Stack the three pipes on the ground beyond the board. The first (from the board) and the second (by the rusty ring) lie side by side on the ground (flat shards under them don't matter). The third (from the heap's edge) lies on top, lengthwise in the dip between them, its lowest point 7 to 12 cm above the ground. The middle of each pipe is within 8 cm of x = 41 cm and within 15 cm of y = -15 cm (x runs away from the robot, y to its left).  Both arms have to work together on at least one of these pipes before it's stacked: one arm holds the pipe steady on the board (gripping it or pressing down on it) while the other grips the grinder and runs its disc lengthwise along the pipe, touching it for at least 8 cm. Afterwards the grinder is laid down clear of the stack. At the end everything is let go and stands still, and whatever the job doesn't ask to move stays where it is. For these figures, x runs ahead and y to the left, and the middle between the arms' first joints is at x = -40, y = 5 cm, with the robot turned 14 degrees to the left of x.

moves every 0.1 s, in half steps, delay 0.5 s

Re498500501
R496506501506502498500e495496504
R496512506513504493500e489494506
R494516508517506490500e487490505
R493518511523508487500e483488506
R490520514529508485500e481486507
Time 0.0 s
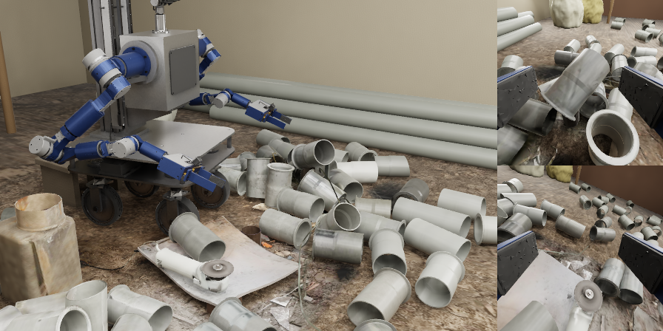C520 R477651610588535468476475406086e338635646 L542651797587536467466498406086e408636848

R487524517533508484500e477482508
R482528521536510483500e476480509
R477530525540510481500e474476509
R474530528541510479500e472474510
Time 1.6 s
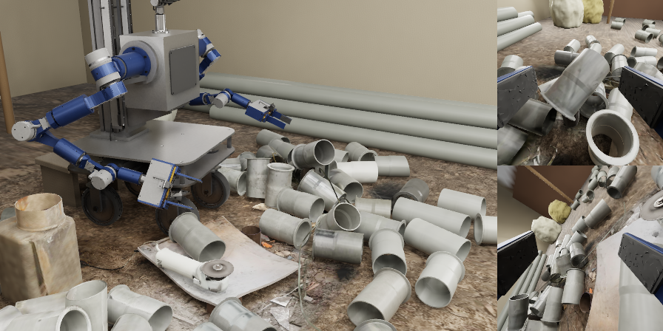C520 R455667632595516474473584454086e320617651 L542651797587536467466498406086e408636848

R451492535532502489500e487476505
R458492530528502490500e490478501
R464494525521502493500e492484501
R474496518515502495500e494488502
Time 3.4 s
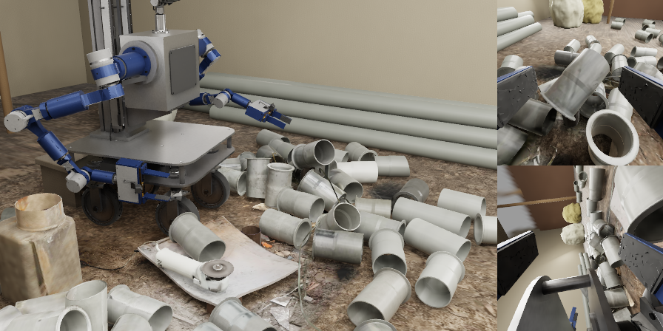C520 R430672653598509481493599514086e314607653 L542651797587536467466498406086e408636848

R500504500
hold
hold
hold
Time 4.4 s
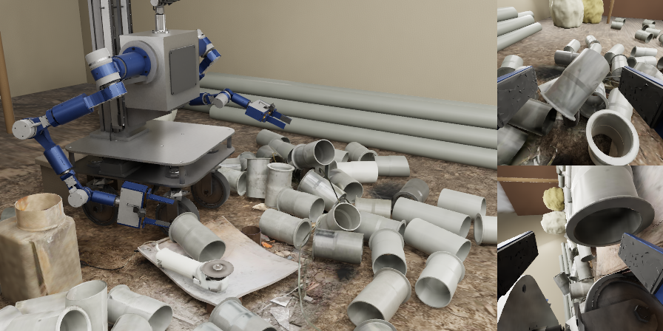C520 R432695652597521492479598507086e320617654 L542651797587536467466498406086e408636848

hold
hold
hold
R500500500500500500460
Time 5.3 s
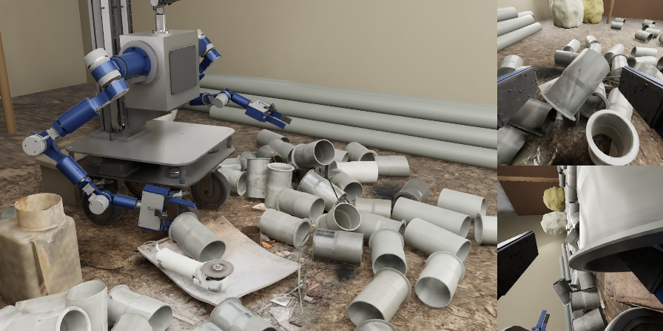C520 R450696649598520492480598506086e328625645 L542651797587536467466498406086e408636848

R500500500500500500489
R500498500500500500489
R500500500500500500489
R503486497
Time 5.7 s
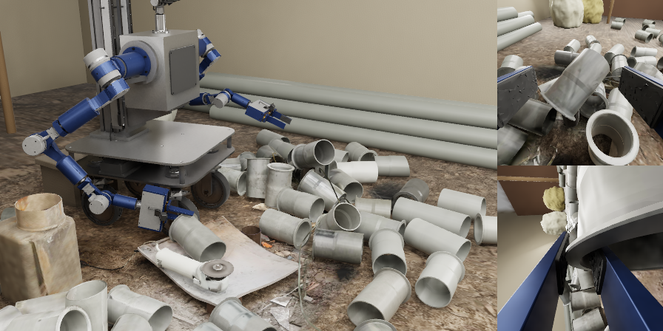C520 R450696649598521492480598506015e328625645 L542651797587536467466498406086e408636848

R506470494
R515454484
R526446472
R526456472
R522472477
R512484487
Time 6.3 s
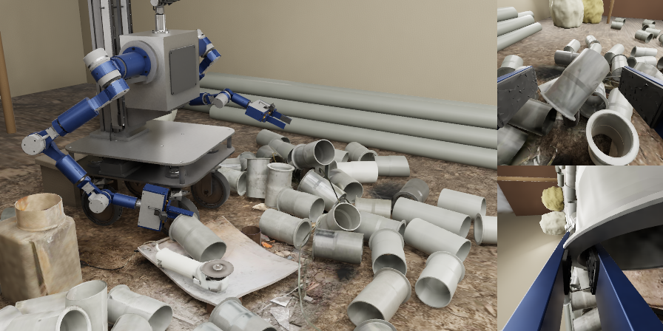C520 R450695649597522493479597507012e327624644 L542651797587536467466498406086e408636848

R501496497
hold
hold
hold
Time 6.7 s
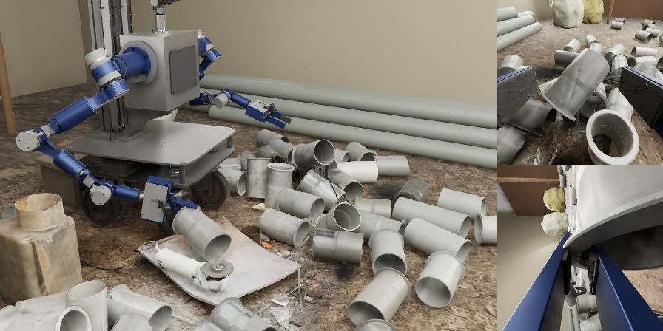C520 R455686644597522493479597507012e325622641 L542651797587536467466498406086e408636848

hold
R516490498494498496490e508508499
R558464490481498488490e527530505
R603428480465500479490e553554511
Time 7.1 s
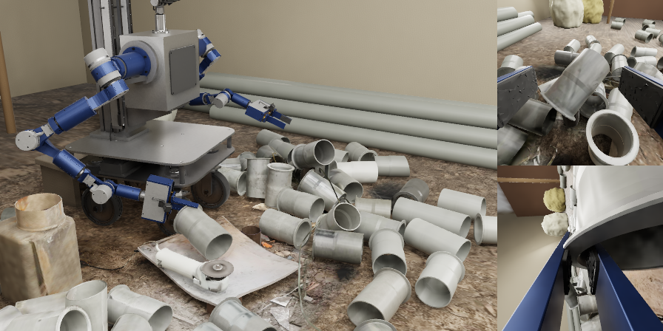C520 R455685643597522493479597507012e326622639 L542651797587536467466498406086e408636848

R638394476453502468490e577570515
R656362474446506462490e602578517
R653340477444510463490e614572515
R642328481447512464490e621562512
R613338489454512467490e612546511
R581366495465512474490e590530508
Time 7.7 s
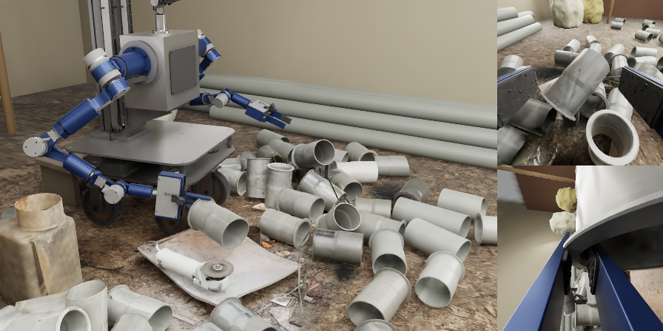C520 R471674640599509491490599487012e334629640 L542651797587536467466498406086e408636848

R546416498479508484490e556516503
R517470500494502494490e522506501
R504494499
hold
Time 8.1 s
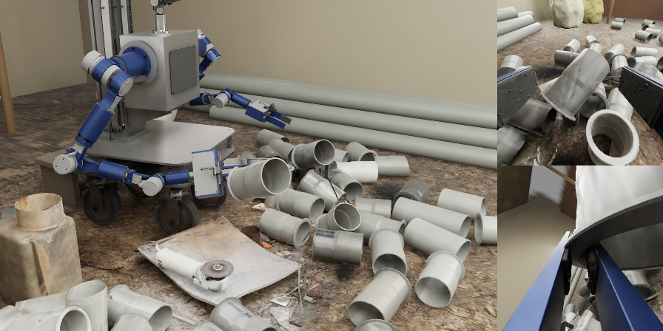C520 R503641635596477487513584448012e356643643 L542651797587536467466498406086e408636848

hold
hold
hold
R507512495497502503490e504502501
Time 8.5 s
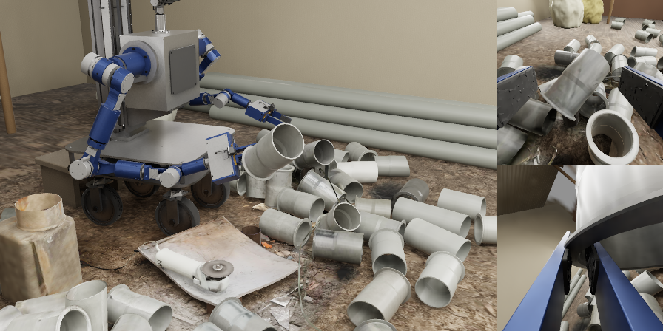C520 R511626635593466486518575437012e367647644 L542651797587536467466498406086e408636848

R526544484496504512490e518504498
R552584467494508524490e536506494
R568618448489512534490e554508491
R576648433488514543490e566506489
R576668422487514552490e580504486
R566678413488516555490e588498485
R552676409489518557490e595494485
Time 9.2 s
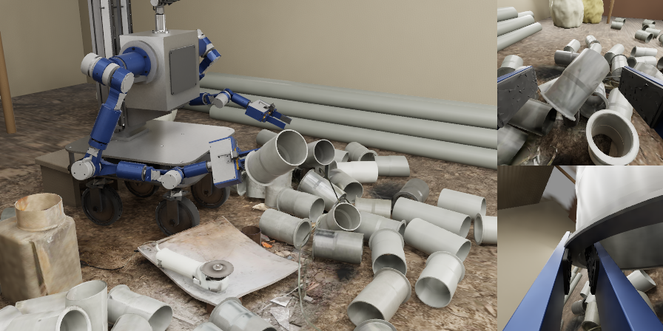C520 R516633632595472485512575435012e370647644 L542651797587536467466498406086e408636848

R535674413490516561490e594486483
R514660421491514558490e593480482
R498638429492512556490e588476484
R484616444494510553490e580472486
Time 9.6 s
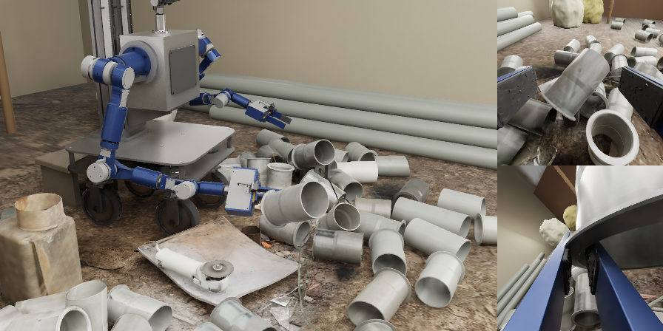C520 R531668617597505476479566428012e385648641 L542651797587536467466498406086e408636848

R476590457497508546490e568472488
R474568469498506537490e557474492
R480544480499506526490e543480495
R488524490499504515490e527486497
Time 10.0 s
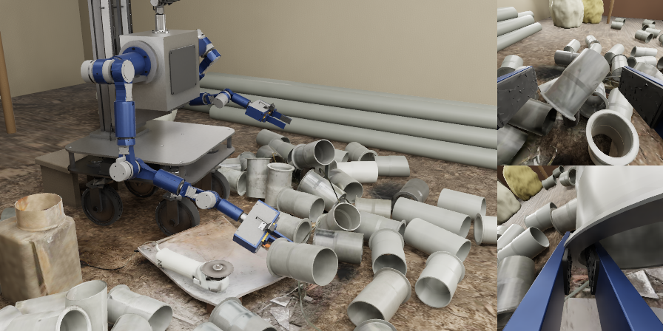C520 R536705598582544464445543428012e405645638 L542651797587536467466498406086e408636848

R497506497500500506490e510494499
hold
hold
hold
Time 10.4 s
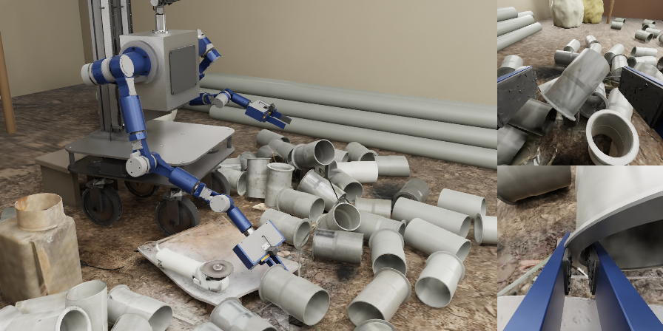C520 R530723590562566458431521431012e418640636 L542651797587536467466498406086e408636848

hold
R499500498499502498490e499500504
R498502494497504497490e500502506
R497502492494504494490e500502506
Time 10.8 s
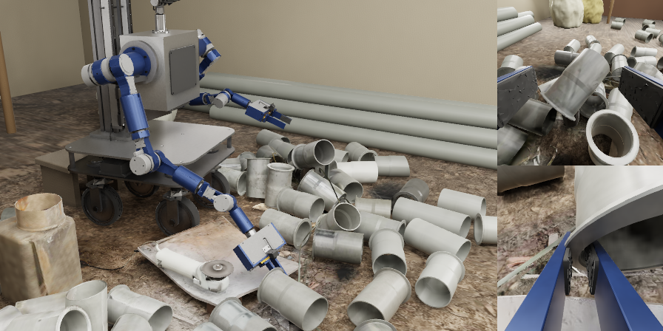C520 R529725589559569458430518431011e421639635 L542651797587536467466498406086e408636848

R497500492493504492490e497504510
R499500498494502489490e498504511
R503502503496500489490e498504511
R504502505497498491490e500502511
R503502508497498492490e499502509
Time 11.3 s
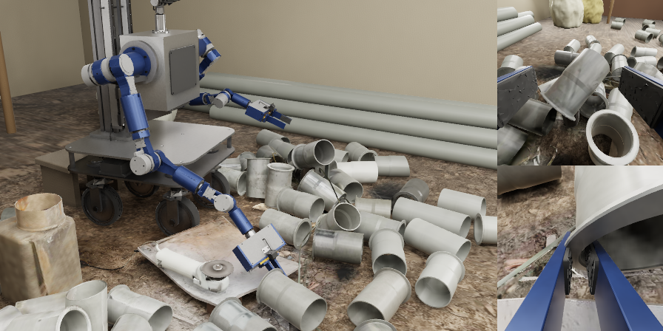C520 R529725588559567455428518433011e421639636 L542651797587536467466498406086e408636848

R501502508e500502506
R501502504e499500504
hold
hold
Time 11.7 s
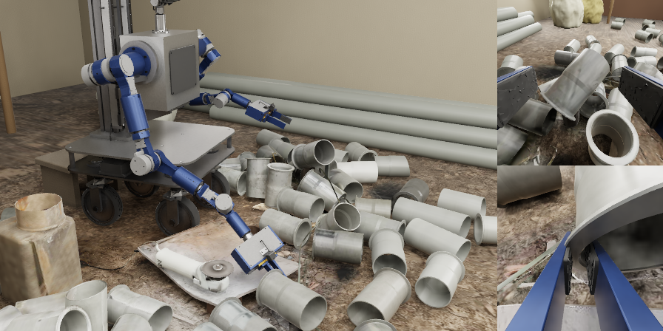C520 R529725588563561452429521433011e421639638 L542651797587536467466498406086e408636848

hold
hold
R500504500
R500508500
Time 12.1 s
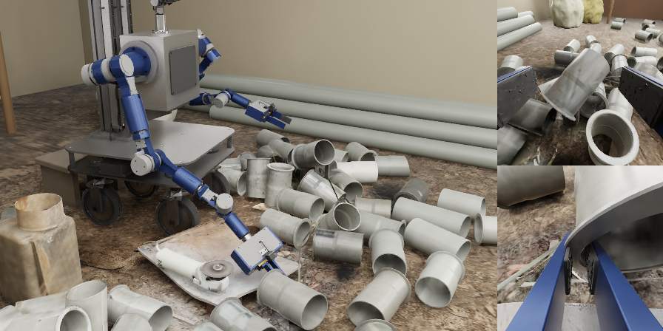C520 R529726589565559452430522432011e421639639 L542651797587536467466498406086e408636848

R501508502
R501508502
R500508500
R500508500
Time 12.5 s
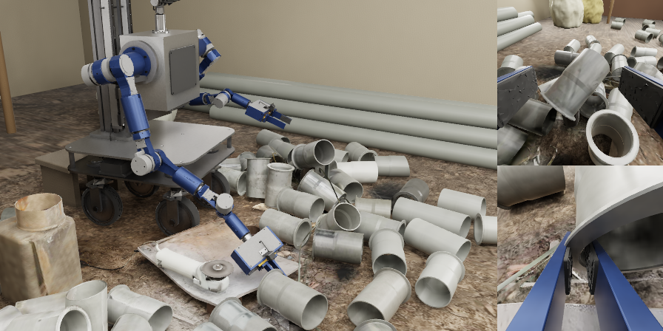C520 R530726589565559452430522432011e421639640 L542651797587536467466498406086e408636848

R500510500
R501510502
R501506502
R500500500
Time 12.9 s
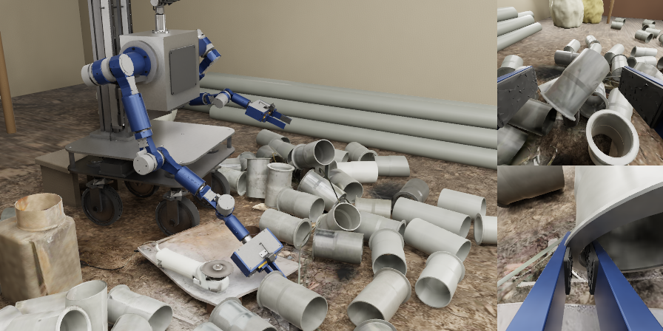C520 R530727589565559452430522432011e424638642 L542651797587536467466498406086e408636848

R500500500
hold
hold
R500502500500500500533
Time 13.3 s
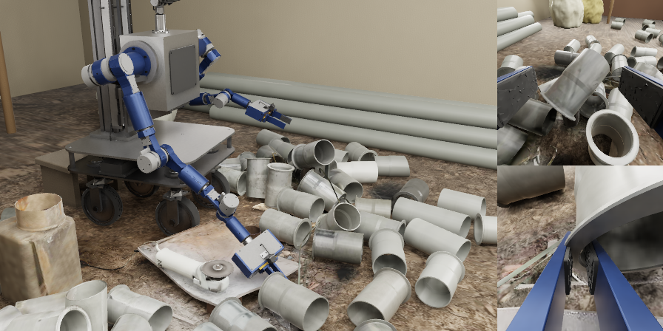C520 R530728588566558452430522432011e427637643 L542651797587536467466498406086e408636848

R498502501500500500533
R500500500500500500516
hold
hold
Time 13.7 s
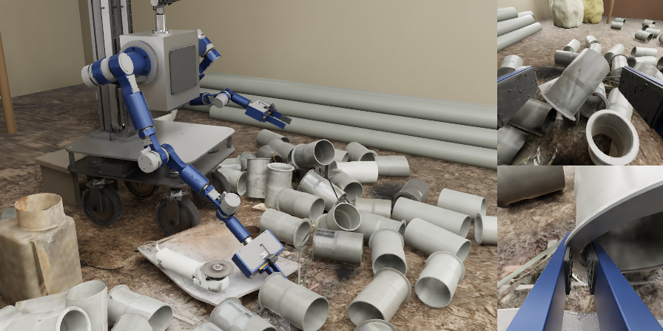C520 R531728588566558451430522432011e427636643 L542651797587536467466498406086e408636848

hold
R487490498498502501500
R479480514500500500500
R466470529e399540468
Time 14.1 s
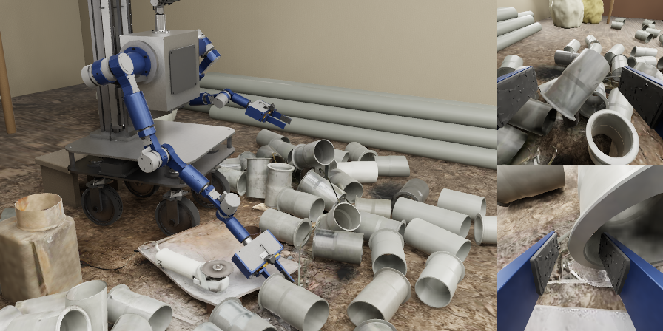C520 R530729589566558452430522432042e427637643 L542651797587536467466498406086e408636848

R458454543e390536465
R454444531
R454444531
R457436528
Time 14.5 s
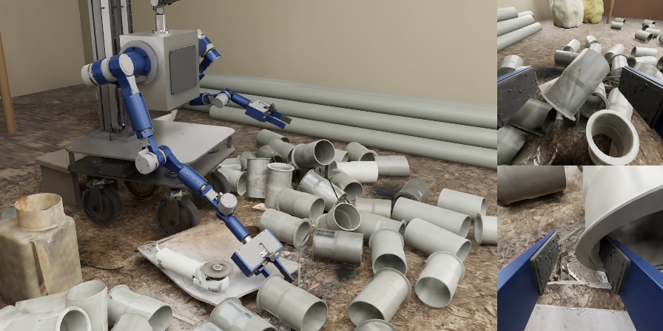C520 R529727589566558451430521431042e422639643 L542651797587536467466498406086e408636848

R476464515
R492494503
hold
hold
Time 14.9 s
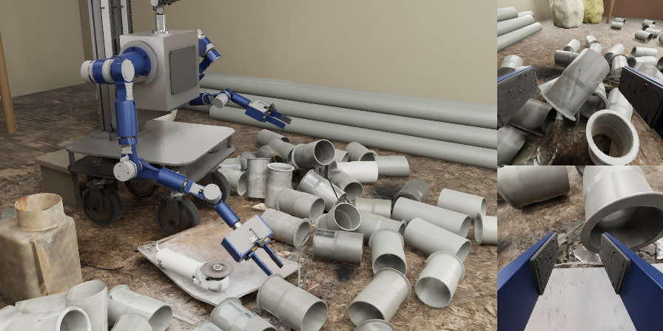C520 R521716597566558452430523432042e403646639 L542651797587536467466498406086e408636848

hold
L503510484497502503500e510506499
L506534439491510512500e537522495
L507560383486522520500e571538490
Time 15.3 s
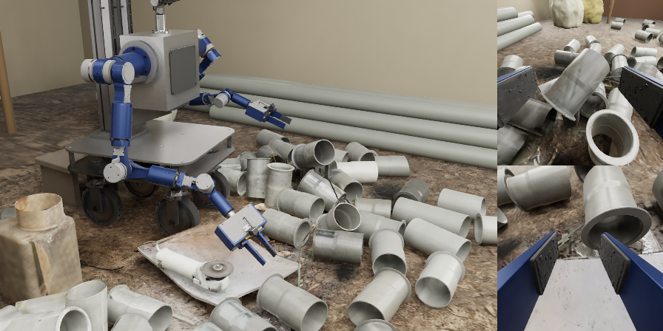C520 R517710600566558452430523432042e396647637 L542651797587536467466498406086e409637848

L503572342482532528500e598544484
L493572324485536531500e618542479
L484564331493538528500e622534478
L475554358498536524500e613522479
L478540395500530519500e594510483
L485522441502518512500e558504490
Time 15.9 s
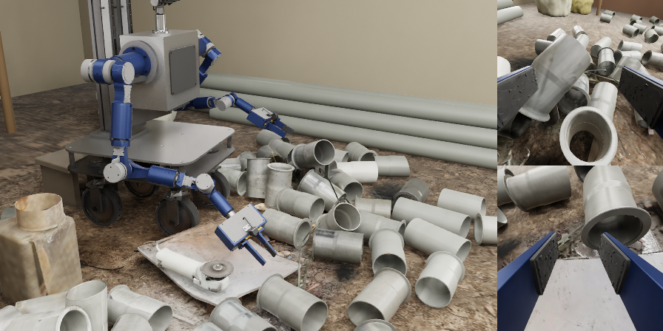C520 R517710600566558452430523432042e396647637 L543661779578543455456486411086e419641846

L496504478501506504500e523502494
hold
hold
hold
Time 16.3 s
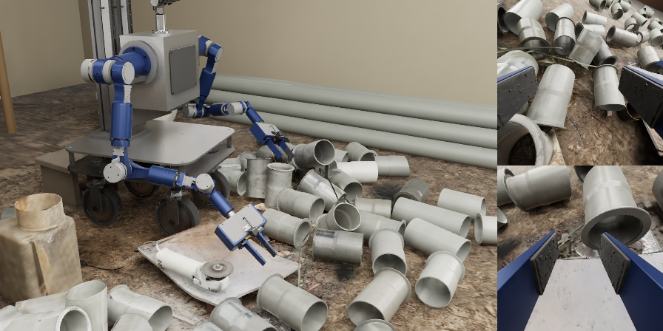C520 R517710600566558452430523432042e396647637 L538675746553554434439470427086e441648842

hold
L496506489499502503500e508500499
L486522460497508510500e526502489
L474540428496514518500e548502474
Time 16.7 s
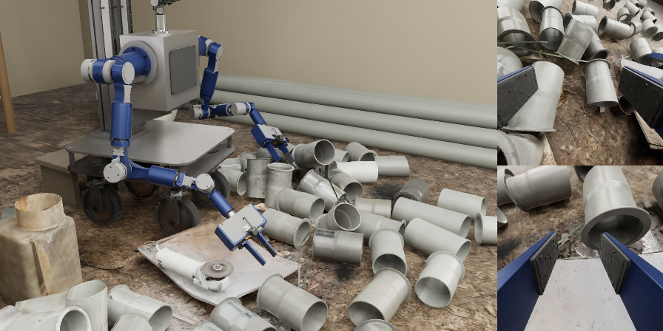C520 R517710600566558452430523432042e396647637 L537676741547556432436469430086e448648840

L464550405495520527500e568500463
L455556393497522533500e585494453
L455558397499522534500e593486450
L459552409502520535500e598476446
L469544424504516535500e598468446
L482536443507512531500e592460448
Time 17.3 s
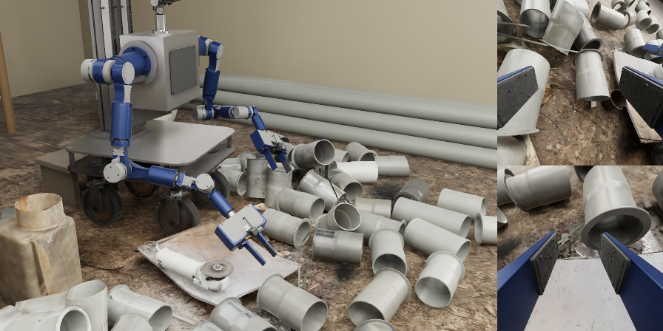C520 R517710600566558452430523432042e396647637 L532684730535560428434461435086e455648837

L495528462510506528500e583458453
L504518475510502522500e567460461
L510512488507500514500e549466472
L510504492503500509500e528480484
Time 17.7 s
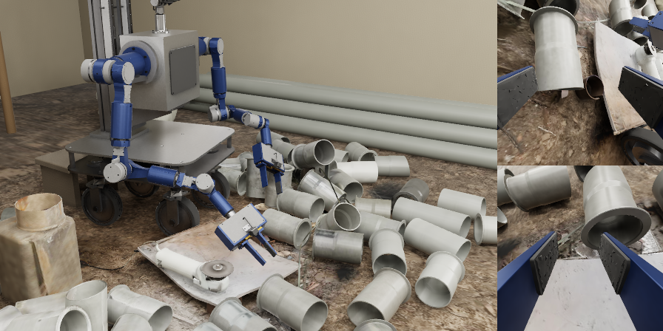C520 R517710600566558452430523432042e396647637 L522697710506566425438444445086e474645827

L505500496e510492492
L501496497
hold
hold
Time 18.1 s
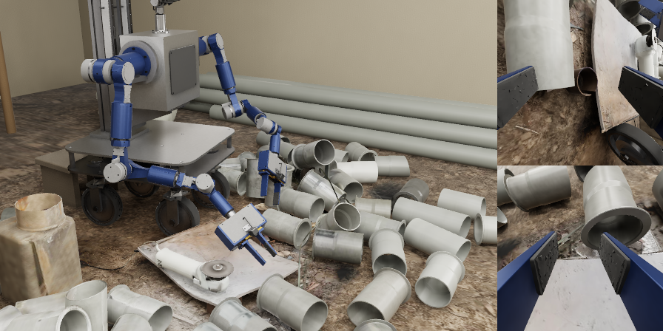C520 R517710600566558452430523432042e396647637 L520704703490571430447436444086e490637818

hold
hold
L486512514492494501488
L471522525485488501488
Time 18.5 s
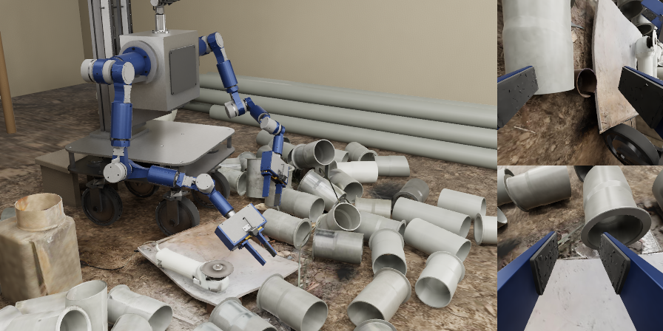C520 R517710600566558452430523432042e396647637 L521704702488571431449435443086e492635817

L460534536482486502485
L456536537480484503488
L459534534480484503486
L458534532480486503489
L481526500488490502500
L498520471
L509512454
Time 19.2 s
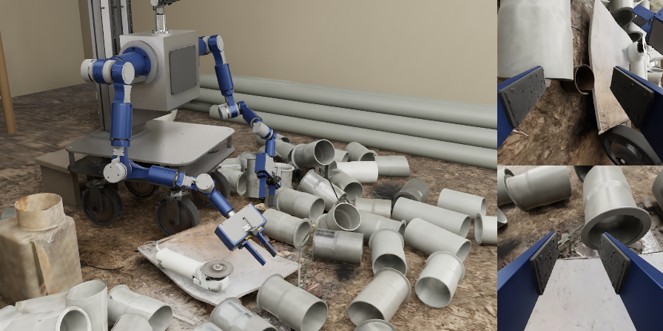C520 R517710600566558452430523432042e396647637 L515707706494562422454429447067e484641825

L514512450
L513514453
L513516459
L506508476
